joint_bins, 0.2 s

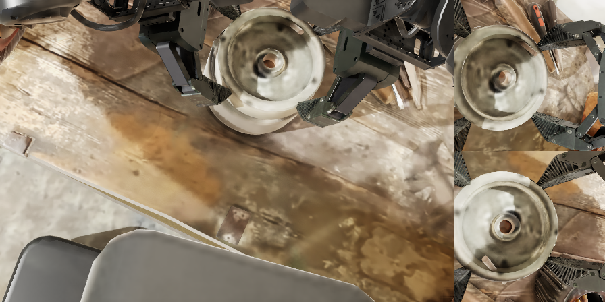R joints -123 -33 132 -111 -71 34 30, 422 -83 117, -1 29 -96, 100 7 1, 95. L joints -63 48 -67 -119 53 54 -24, 412 -5 111, 11 -66 -74, -98 -17 2, 95. Camera 121 56 840, 23 -11 -97, 29 -94 17

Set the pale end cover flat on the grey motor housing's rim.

129 129 128 132 129 127 131 255 127 126 127 132 126 127 125 255
